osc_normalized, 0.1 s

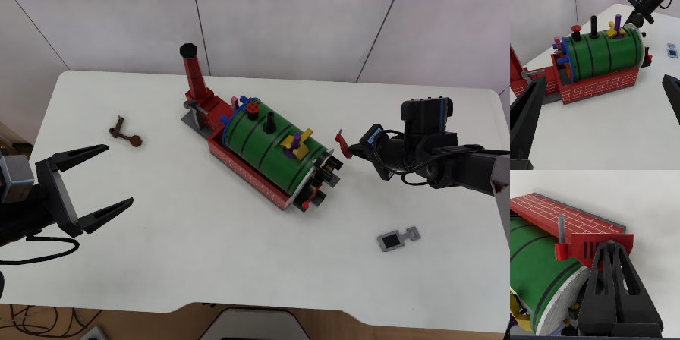R 469 -191 95, 45 47 -76, -47 -59 -65, 6. L 319 231 277, 55 -83 -14, -83 -55 0, 97. Camera 146 11 729, 39 1 -92, 4 -100 0

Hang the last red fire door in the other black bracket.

[-0.022, 0.004, 0.018, 0.083, 0.049, -0.067, 1.00, 0.000, 0.000, 0.000, 0.000, 0.000, 0.000, -1.00]
